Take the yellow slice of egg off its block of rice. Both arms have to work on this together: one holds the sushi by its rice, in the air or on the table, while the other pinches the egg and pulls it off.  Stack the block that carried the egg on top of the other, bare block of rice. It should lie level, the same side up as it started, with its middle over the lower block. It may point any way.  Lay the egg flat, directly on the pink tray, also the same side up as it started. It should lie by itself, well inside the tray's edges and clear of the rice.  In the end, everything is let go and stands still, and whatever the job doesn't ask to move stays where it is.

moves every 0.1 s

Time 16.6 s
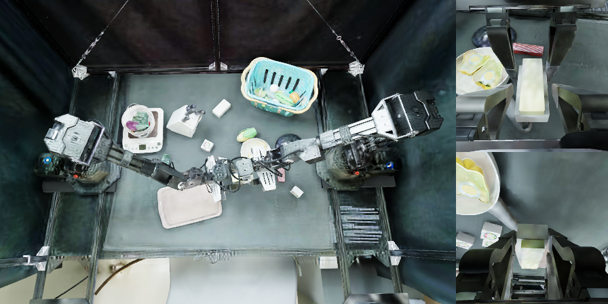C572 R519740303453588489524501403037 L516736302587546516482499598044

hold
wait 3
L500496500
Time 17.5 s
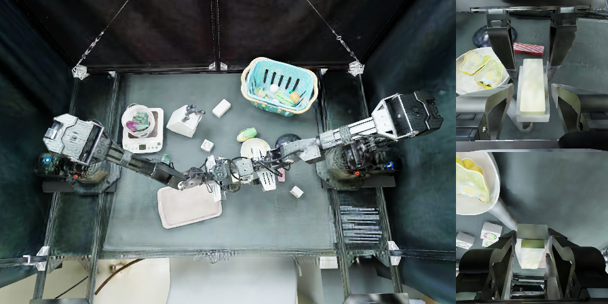C572 R519740303453588489524501403037 L516735302587547516482498598039

L500495500500500499460
L500495499500500499466
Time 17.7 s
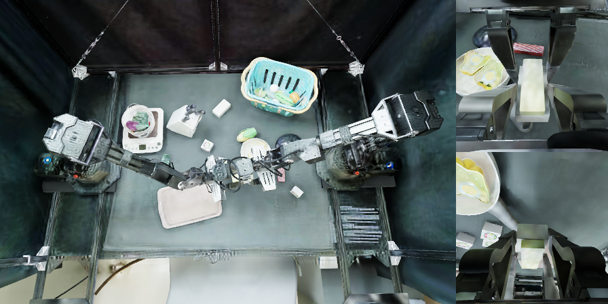C572 R519740303453588489523500403037 L516735302587547516482499598035

L500495499500500499466
L501495500499500499466
L501496500
L501495500
L501496500
L501496500
L501497500
L500497499
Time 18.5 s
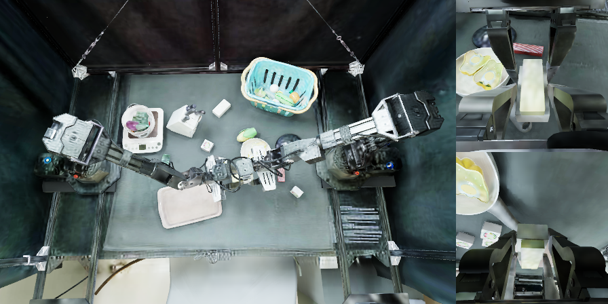C572 R519739303453588489523500403037 L516735302587547516482499598035

L500497499
L500497500
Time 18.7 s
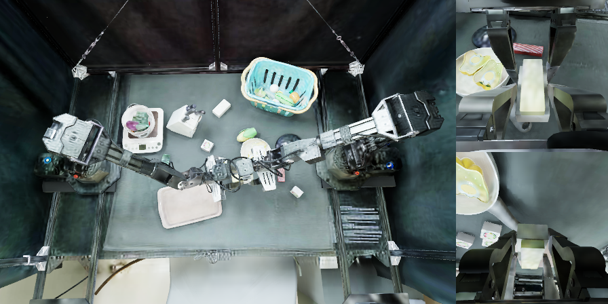C572 R519739303453587489524500403037 L516735302587547516482499598035

L500497501
L500498501
L501498501
L500498500
L500498500
L500498500
L501498501
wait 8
L500500500501500500514
L500500500500500500513
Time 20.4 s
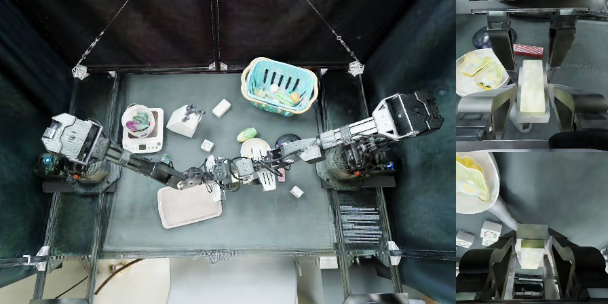C572 R519739303453587489524501403037 L516732302588545516482499598040

R501502500 L500500500500500500511
L497514500500500503500
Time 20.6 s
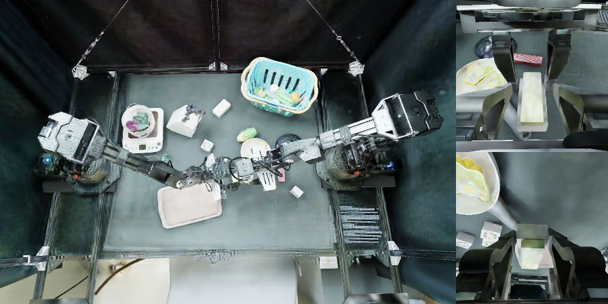C572 R519740303453588489524501403037 L517730302589543516483499598046

L497516499500500504500
L497516499500500504500
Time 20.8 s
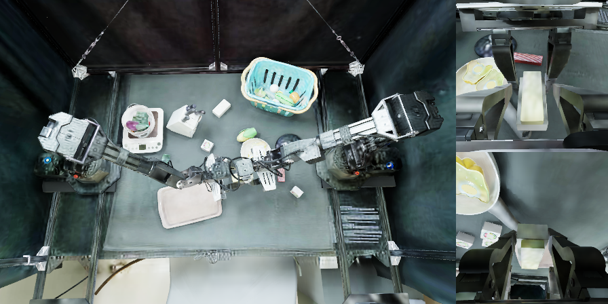C572 R519740303453588489524501403037 L516731302588544516482500598047

L498514500500500503500
L498506500
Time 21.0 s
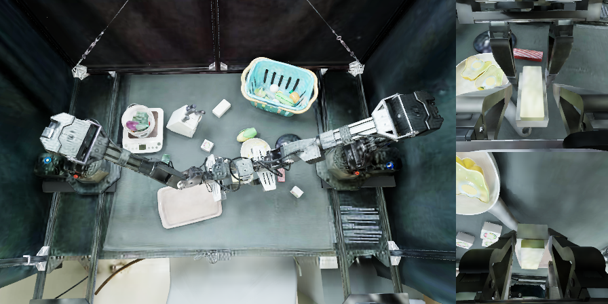C572 R519740303453588489524501403037 L516732302588545516482499598047

L499500501
hold
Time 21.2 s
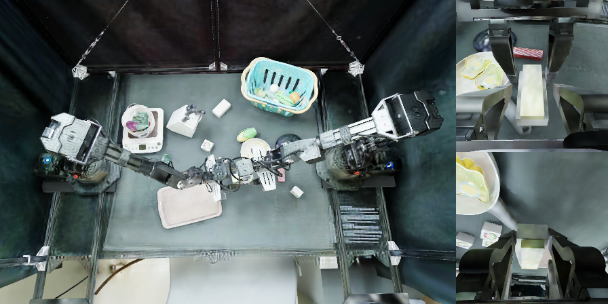C572 R519740303453588489524501403037 L516733302587546516483499598047

L499498500
L500497500
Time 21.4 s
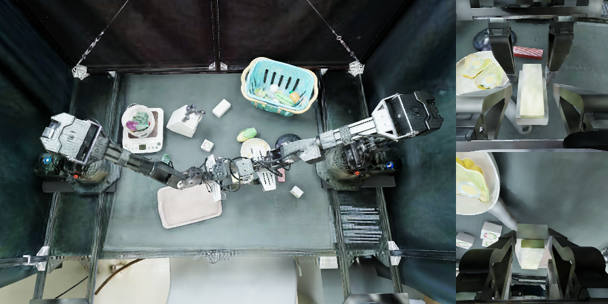C572 R519740303453588489524501403037 L516733302587546516482499598047

L500498500
L500497500500500500460
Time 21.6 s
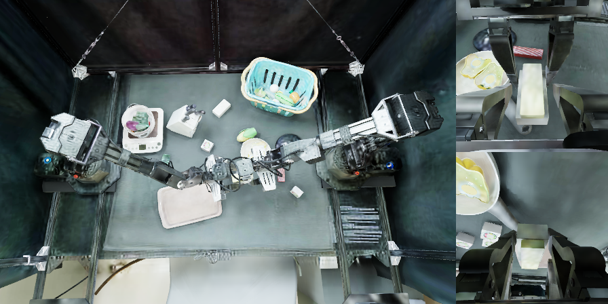C572 R519740303453588489524501403037 L516733302587547516482499598040

L500497500500500500460
L500497499500500500467
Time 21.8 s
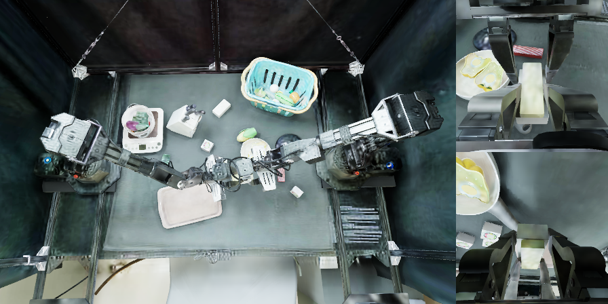C572 R519740303453588489523501403037 L516733302587547516483499598024

L500497499500500499477
L500497500500500499477
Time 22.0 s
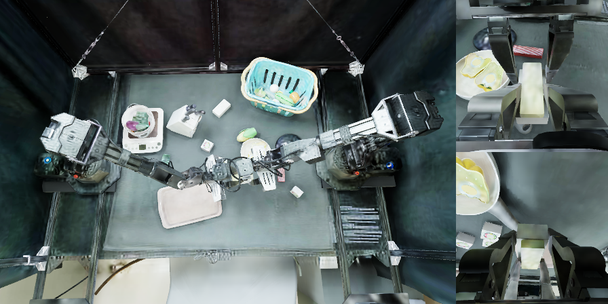C572 R519740303453588489523501403037 L516733302587547516483499598024

L500497500500500499477
L500497500
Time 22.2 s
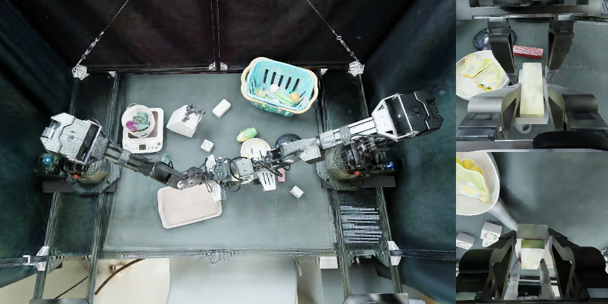C572 R519740303453588489523501403037 L516733302587547516483499598024

L500497500
L500497500
L500498501
L500498501
hold
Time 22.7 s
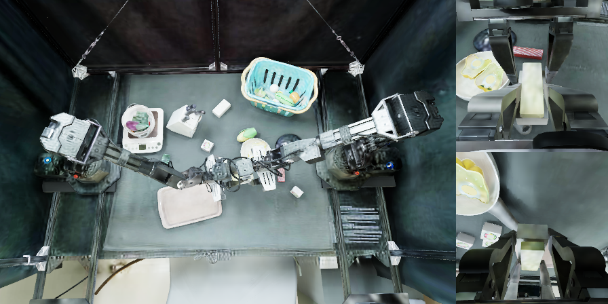C572 R519740303453588489523501403037 L516733302587546516483499598024

hold
hold
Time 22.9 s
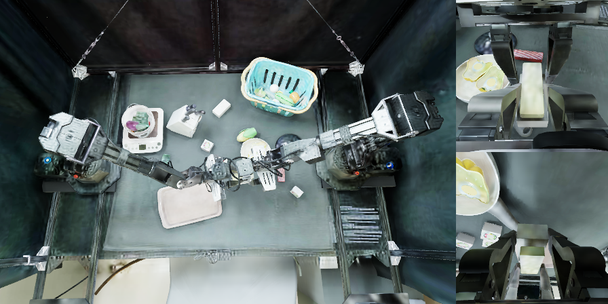C572 R519740303453588489523501403037 L516731302588545516483499598024

L499505500
L499505499
L498501499
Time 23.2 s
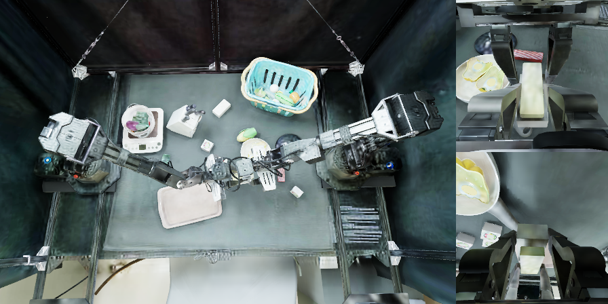C572 R519740303453588489523501403037 L516731302588545516482499598024

L497498499
L489490498499499500490
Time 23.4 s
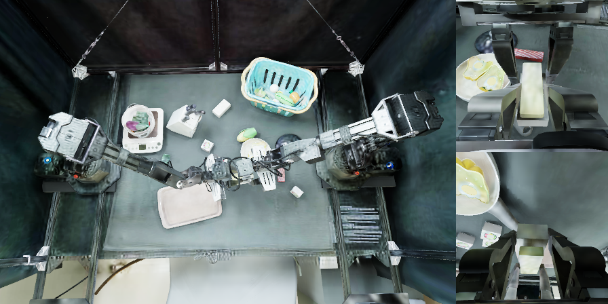C572 R519740303453588489523501403037 L515731302587546517482499598024

L480483497498498499490
L462484489496496498490
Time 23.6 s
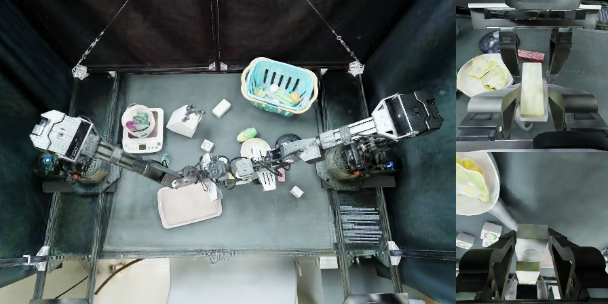C572 R519740303453588489523501403037 L511728302587545518479501598024

L447491482495495497490
R500498507 L436505473496496498490
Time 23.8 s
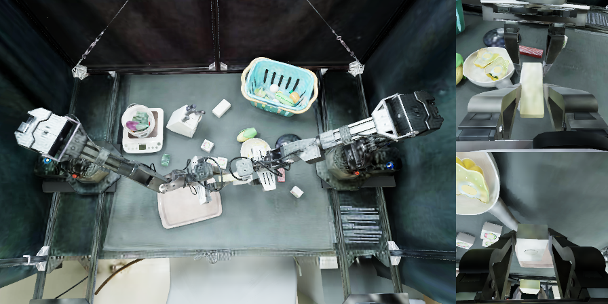C572 R519740303453588489524501403037 L502726298588544519476505597024

R501497512500501499490 L432516470497497500490
R499494530501503499490 L433530472500499503490
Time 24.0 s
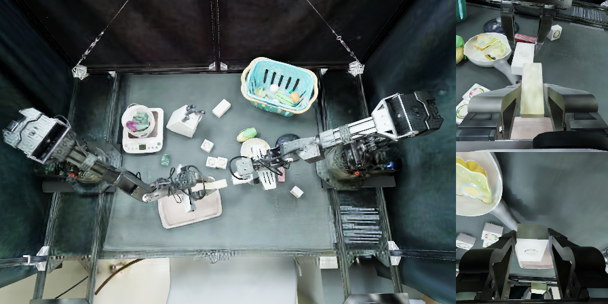C572 R519740305454588489524501403037 L490728292588544520475507596024

R498491544501505499490 L435538475503499504490
R493488555501506500490 L445539482506500504490
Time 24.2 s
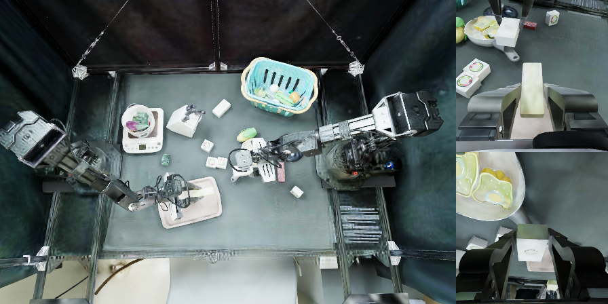C572 R519740313456589491522502403037 L480733287587545520474507596024

R488487559501506500490 L453539487508501504490
R484489563500506500490 L467532494507501503490
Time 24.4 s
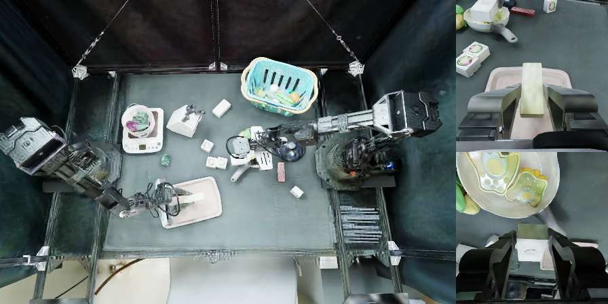C572 R517738323456589493520503402037 L472739284587545521475503597024

R482494565499505500490 L477524497506501503490
R481495566498503501490 L487517501505500503490
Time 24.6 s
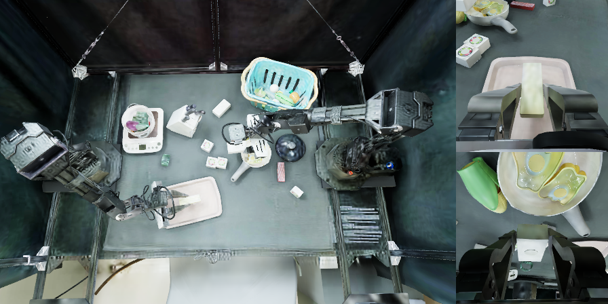C572 R514737334456590494519502402037 L469741283587545521475501597024

R480495566498502501490 L492513503504500502490
R482496558498501502490 L495509504503500502490
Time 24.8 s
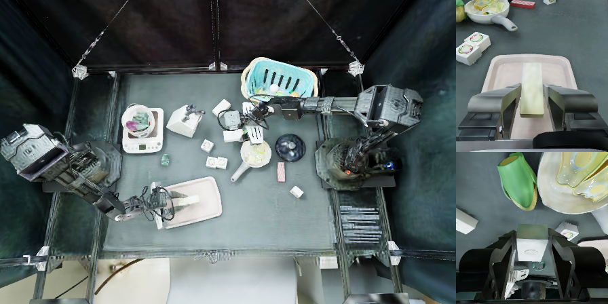C572 R511737345456589493519502402037 L469742283587545522475501597024

R484496551498500503490 L496509503503500502490
R488495536498499503490 L497508503503500502490
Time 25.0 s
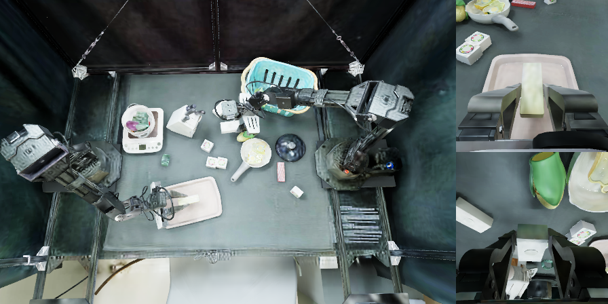C572 R508737353455589492519501402037 L469742283586545522475500597024

R491495525499500503490 L497508503
R495495513 L497506502
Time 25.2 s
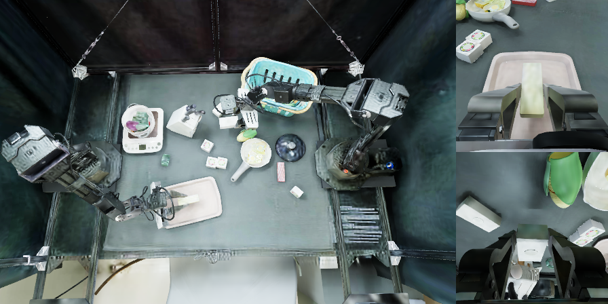C572 R507737356454588491520500402037 L468743283586546523475499597024

R496495507 L498504501
R498495505 L499502501
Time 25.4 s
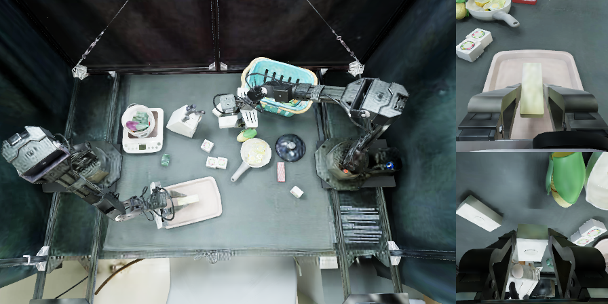C572 R507737356454588491520500402037 L468744283586546523475498597024

R498495504
R498495504
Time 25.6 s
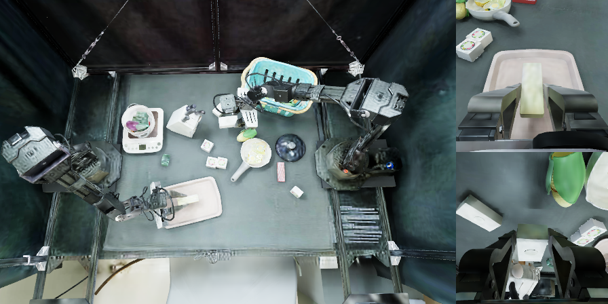C572 R507737357454588491520500402037 L468744284586546523475498597024

R498495504
R499496505
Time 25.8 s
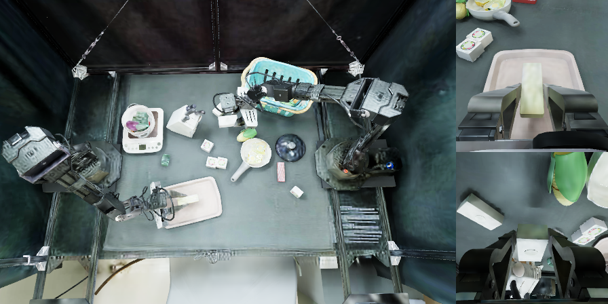C572 R506737357453588491520500402037 L468744284586546523475498597024

R499497503
R500498501
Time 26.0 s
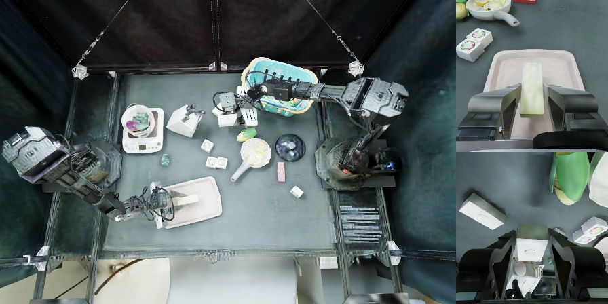C572 R506736358453588491519501402037 L468744284586546523475498597024

hold
hold
R497499507 L500502499
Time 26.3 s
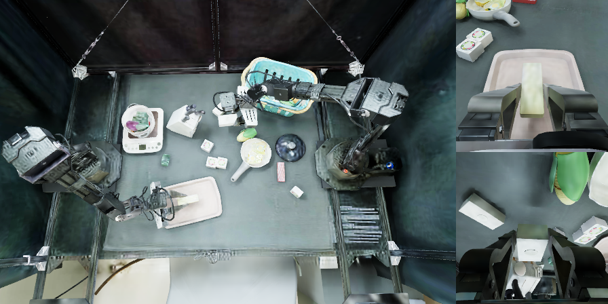C572 R506736358453588491519501402037 L468744284586546523475498597024

R495500515499499500490 L500504499
R491502528499498499490 L500507499
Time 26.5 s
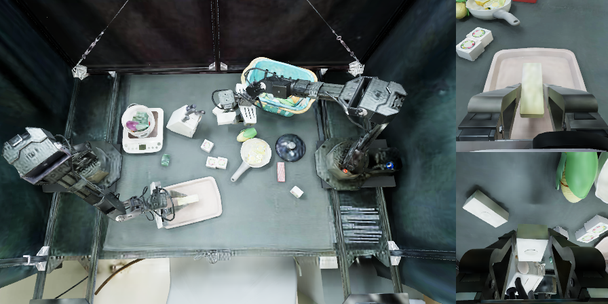C572 R505736361453588490521500402037 L468745284586546523475497597024

R488503535499497499490 L500510498
R489503533 L500510499
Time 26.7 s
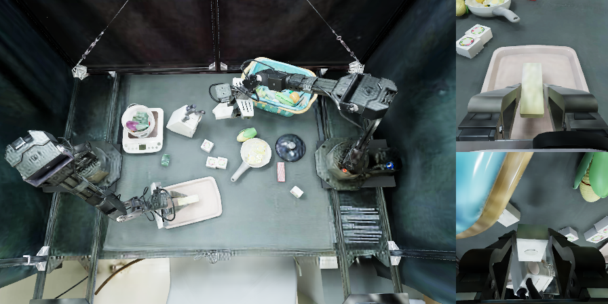C572 R502736367454588489522500403037 L468746284586546524475497597024

R489506533500497500490 L500510498
R487509535500496500490 L500512498
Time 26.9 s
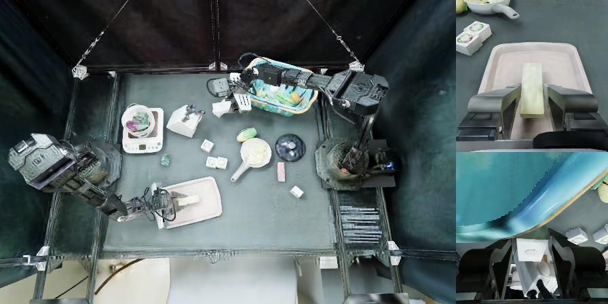C572 R500737373454588488525500403037 L468748284586546524475497597024

R490508528 L500509498
R496514517 L500508499
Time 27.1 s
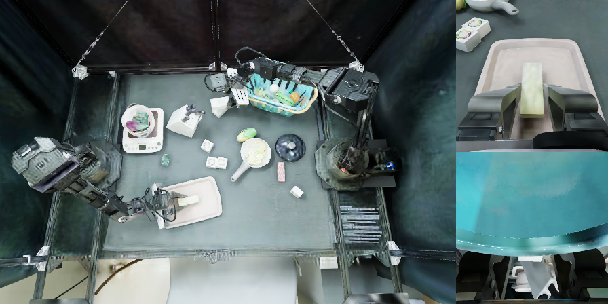C572 R499739378454588488526500403037 L468750284586546524475497597024

R499523507 L500508498
R500525502 L500508498
